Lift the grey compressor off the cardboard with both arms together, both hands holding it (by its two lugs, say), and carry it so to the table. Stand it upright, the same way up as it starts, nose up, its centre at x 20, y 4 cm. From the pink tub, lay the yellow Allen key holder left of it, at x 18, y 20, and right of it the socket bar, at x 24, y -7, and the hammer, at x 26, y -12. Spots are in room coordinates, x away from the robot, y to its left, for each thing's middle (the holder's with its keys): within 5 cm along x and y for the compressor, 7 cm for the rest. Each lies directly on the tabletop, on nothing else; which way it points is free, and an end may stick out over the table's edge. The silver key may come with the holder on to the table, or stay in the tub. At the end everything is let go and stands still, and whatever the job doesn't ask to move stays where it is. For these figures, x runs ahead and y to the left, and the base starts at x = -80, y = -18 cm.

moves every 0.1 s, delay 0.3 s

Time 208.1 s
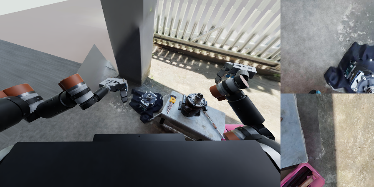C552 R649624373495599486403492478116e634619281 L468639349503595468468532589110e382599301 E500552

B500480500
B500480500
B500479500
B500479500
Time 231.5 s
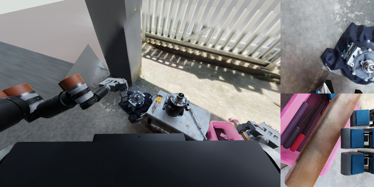C551 R680669298493600494401494513013e640622203 L470636352503595468469532590110e383595305 E500552

R492491505502497501500
R491492505502497500500
R490492504501497500500
R490492505501497501500
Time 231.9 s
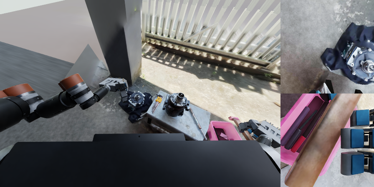C551 R677664299493600495401493508013e641620202 L470636352503595468469532590110e383595305 E500552

R491492505501497501500
R494494503
R494495503500498500500
R491494505501498500500
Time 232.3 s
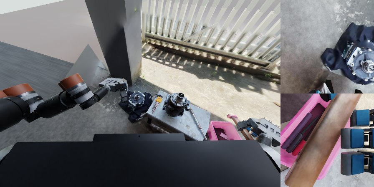C551 R673661301492600497400492504013e641620201 L470636352503595468469532590110e383595305 E500552

R489493506502498500500
R489493506501497501500
R490494506501497501500
R490493506501497500500
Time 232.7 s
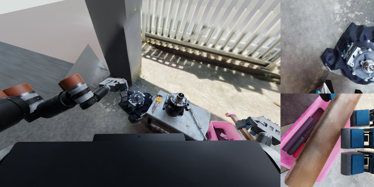C551 R669658303492600498400492500013e641620202 L470636352503595468469532590110e383595305 E500552

R492495504
R491497505501498501500
R489496506
R489496506501498500500e491505502
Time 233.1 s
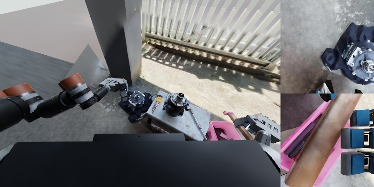C551 R665655305492600498400492496013e640621202 L470636352503595468469532590110e383595305 E500552

R488497507502497500500
R488497506
R489497506501498501500
R489498506
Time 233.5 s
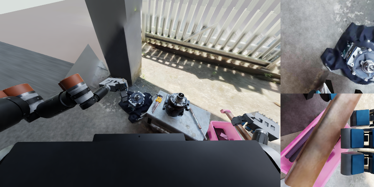C551 R661653308491600500401492493013e638622204 L470636352503595468469532590110e383595305 E500552

R488500506
R487500507501498500500
R488500507
R488501506500499500500
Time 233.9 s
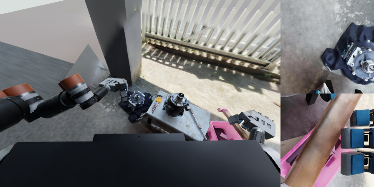C551 R656652310491600501401491490013e636624205 L470636352503595468469532590110e383595305 E500552

R488500506500498501500
R489500506
R488501507501499500500e489505504
R487501507e488505503
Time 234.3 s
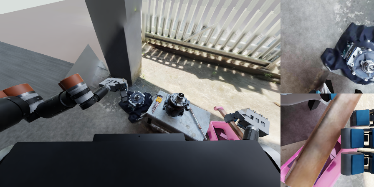C551 R650652313491600501401491488013e633626208 L470636352503595468469532590110e383595305 E500552

R488501506501499500500
R488500507501498501500
R489501506
R488501506501498500500
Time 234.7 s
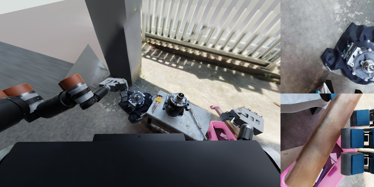C551 R645653316491600502401491486013e630628210 L470636352503595468469532590110e383595305 E500552

R487501507
R488501506
R488500507501499501500
R488500507501498501500
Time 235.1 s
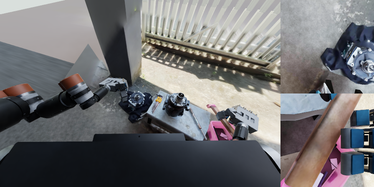C551 R640653319490599502402491483013e627629212 L470636352503595468469532590110e383595305 E500552

R489501506
R489502506e488503503
R488503506500499500500e488503503
R488503506
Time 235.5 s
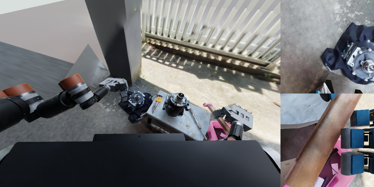C551 R635653322489599503402490482013e625631215 L470636352503595468469532590110e383595305 E500552

R489503506501499500500
R491503505
R493504503
R493505503
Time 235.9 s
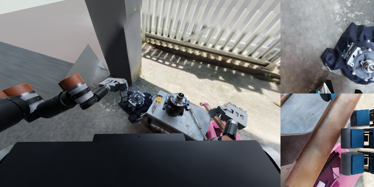C551 R630654324489599503402490480013e620632217 L470636352503595468469532590110e383595305 E500552

R494505504
R494504504
R494504503
R496503502
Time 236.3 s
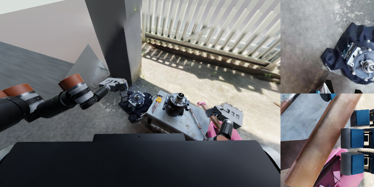C551 R627656326489599504403490480013e619633219 L470636352503595468469532590110e383595305 E500552

R496503502
R496503502
R497503502
R497502502
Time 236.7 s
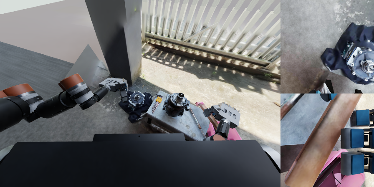C551 R625658327489599504403490480013e618633220 L470636352503595468469532590110e383595305 E500552

R497502502
R497502501
R497502501
R497502501e505500503
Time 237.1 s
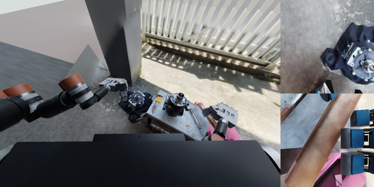C551 R624659328489599504403490480013e617633221 L470636352503595468469532590110e383595305 E500552

R498501501e506500503
R498501502
R498502501
hold
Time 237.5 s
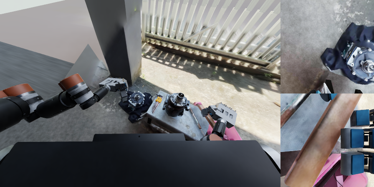C551 R622660328489599504403490480013e617633222 L470636352503595468469532590110e383595305 E500552

R499501501
R498501501
R498501501
R498502501
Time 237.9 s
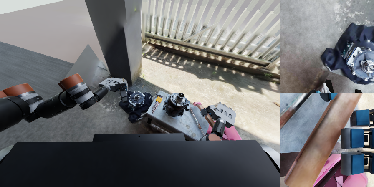C551 R622660328489599504403490480013e617634222 L470636352503595468469532590110e383595305 E500552

R498502501
R498501501
R498501501
Re505500502
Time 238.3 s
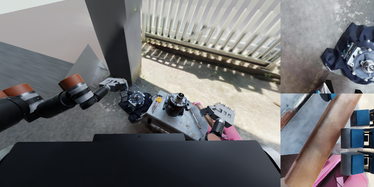C551 R621661329489599504403490480013e617634223 L470636352503595468469532590110e383595305 E500552

Re505500502
hold
hold
hold
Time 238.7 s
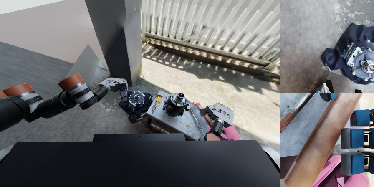C551 R621661329489599504403490480013e618634224 L470636352503595468469532590110e383595305 E500552

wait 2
R500502500500499500500
R500504500
R500505499
R500505499500499500500
R500505499
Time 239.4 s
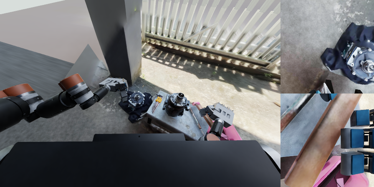C551 R621662329489599504403490479013e618634224 L470636352503595468469532590110e383595305 E500552

R500505499
R500504499
R500502499
R500502500
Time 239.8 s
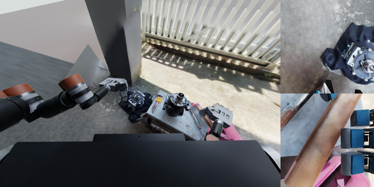C551 R621664329489599504403490478013e619633223 L470636352503595468469532590110e383595305 E500552

R500503500
R500503500500499500500
R500503500
R500503499
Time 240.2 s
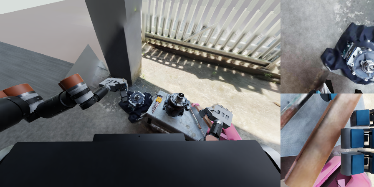C551 R621665329489599504403490478013e619633223 L470636352503595468469532590110e383595305 E500552

R500502499
R500502500
R500503500
R500503500
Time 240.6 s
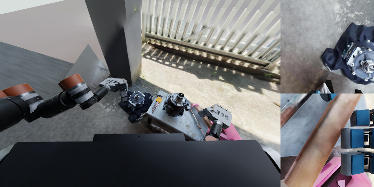C551 R621666328489599504403490478013e620633222 L470636352503595468469532590110e383595305 E500552

R500502500
R500502500
hold
R500502500
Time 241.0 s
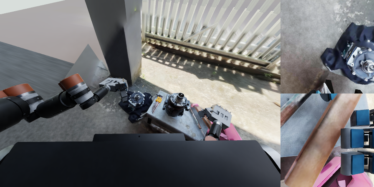C551 R621667328489599504403490478013e620633222 L470636352503595468469532590110e383595305 E500552

R500502500
hold
hold
hold
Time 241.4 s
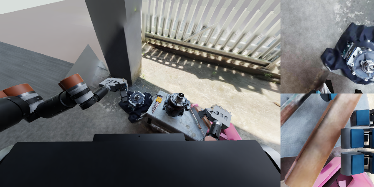C551 R621668328489599504403490478013e620633222 L470636352503595468469532590110e383595305 E500552

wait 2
R500501500
R500502500
R500502500
R500503500
R500502500
R500501499500500500507
R499501499500500501507
